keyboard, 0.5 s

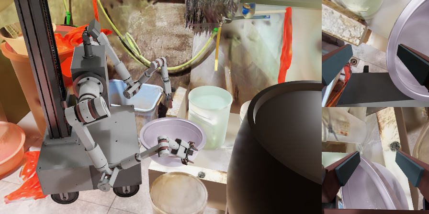R 181 1200 1277, 55 73 41, -35 65 -68, 65. L 57 1162 1721, 14 99 -6, 19 -8 -98, 77. Camera 1618, 0 56 83, 100 0 0

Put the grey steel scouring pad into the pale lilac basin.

R> d27 f27 s3 i1 e23 j25 L> d5 r4 w11
